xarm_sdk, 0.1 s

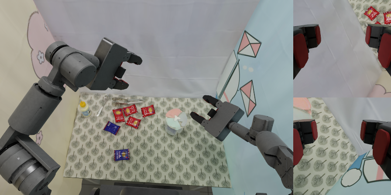R 572 -280 231, 66 26 -70, 70 -55 46, 105. L 574 116 535, 50 -29 -82, -65 50 -57, 106. Camera 37 11 1261, 49 3 -87, 6 -100 0
right.set_servo_cartesian([572.1, -279.6, 231.2, 146.9, -33.3, 71.5])
right.set_gripper_position(842)
left.set_servo_cartesian([573.6, 115.5, 534.8, -144.9, 3.6, -124.7])
left.set_gripper_position(850)

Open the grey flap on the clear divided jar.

right.set_servo_cartesian([567.7, -277.5, 227.5, 147.7, -32.0, 74.0])
right.set_gripper_position(847)
left.set_servo_cartesian([571.9, 111.5, 536.1, -144.8, 3.4, -124.9])
